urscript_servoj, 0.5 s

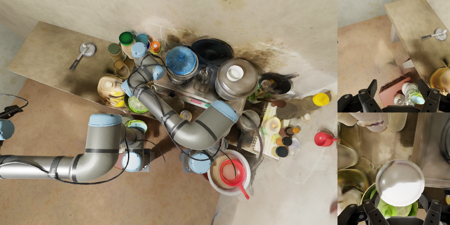R joints -45 -109 -85 -77 92 57, 529 142 206, -1 0 -100, -21 -98 0, 84. L joints 0 -94 -81 -85 71 41, 223 763 399, 35 19 -92, 71 -70 13, 88. Camera 73 -14 1192, 23 0 -97, 2 -100 0
servoj([-0.7879, -1.8995, -1.4797, -1.3396, 1.6034, 0.9886]) # right
rq_move(10) # right
servoj([0.0021, -1.6328, -1.4086, -1.4755, 1.2454, 0.7109]) # left
rq_move(0) # left

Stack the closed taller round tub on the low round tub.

servoj([-0.7801, -1.6250, -1.6309, -1.4533, 1.6010, 1.1503]) # right
rq_move(39) # right
